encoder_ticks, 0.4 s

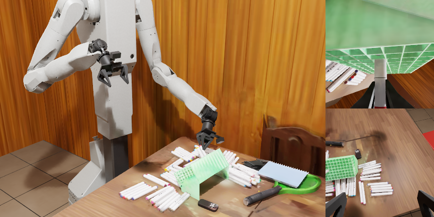R joints 14 -31 10 142 -68 -54 -60, 439 -212 522, 78 1 -63, 0 -100 -2, 89. L joints 11 9 -2 -59 121 40 -40, 618 162 149, 44 -67 -60, 76 -7 64, 13. Torso joints -37. Base. Head 8 66. Camera 1685 -935 920, -74 58 -34, 62 79 0
2202,1696,2159,3659,1269,1429,1371,89,2171,2154,2021,1373,3428,2504,1595,13,-37,0,0,2048,2141,2803

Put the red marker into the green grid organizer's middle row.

2202,1696,2159,3659,1269,1429,1371,89,2142,2164,2026,1315,3433,2507,1590,28,-37,0,0,2048,2141,2803
